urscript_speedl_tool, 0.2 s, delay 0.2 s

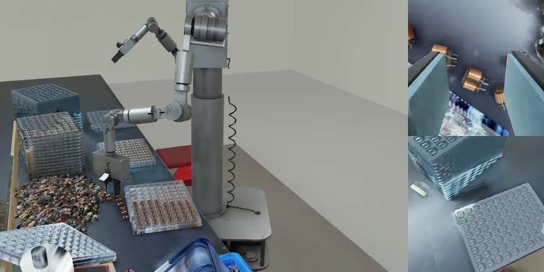R -480 481 2570, -72 69 6, 5 -3 100, 82. L -353 826 1645, 0 100 -2, -82 1 57, 32. Base. Camera 885, 0 34 94, 100 0 0

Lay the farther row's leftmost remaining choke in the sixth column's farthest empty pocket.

speedl(in_tool([0.000, 0.000, 0.000, 0.00, 0.00, 0.00]), a=5) # right
rq_move(0) # right
speedl(in_tool([0.003, 0.020, -0.007, -0.03, 0.02, -0.03]), a=5) # left
rq_move(158) # left
set_base([0.000, 0.000, -0.01])
